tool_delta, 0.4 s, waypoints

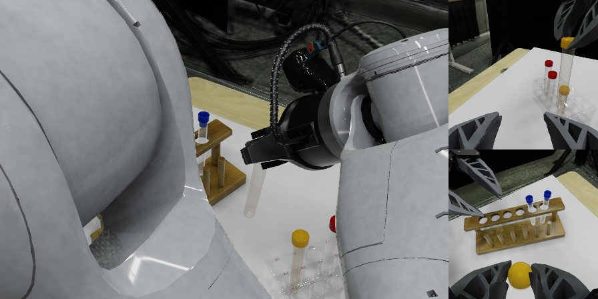R 46 520 548, -44 71 55, 85 12 52, 20. L -62 548 612, 93 37 0, -1 1 -100, 35. Camera 752, 0 69 73, 100 0 0

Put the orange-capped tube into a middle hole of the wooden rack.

R506490511505501498490 L515555513498494499501
